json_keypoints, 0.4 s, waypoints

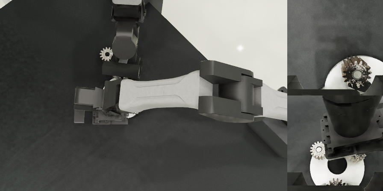R 254 -99 40, 53 42 -74, 63 -78 1, 40. L 330 -33 13, 14 -13 -98, -67 -74 0, 43. Camera 362 95 846, -13 -14 -98, -73 68 0
{"right": {"points": [190.8, -150.1, 128.7, 235.0, -75.9, 40.0, 273.0, -122.7, 40.4]}, "left": {"points": [313.4, -17.4, 130.8, 308.8, -56.4, 13.2, 351.0, -10.0, 12.9]}}

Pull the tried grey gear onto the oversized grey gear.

{"right": {"points": [179.8, -171.3, 196.4, 230.9, -103.8, 108.1, 258.8, -141.3, 108.0]}, "left": {"points": [313.4, -17.3, 130.8, 311.8, -53.0, 13.2, 348.1, -13.1, 12.9]}}
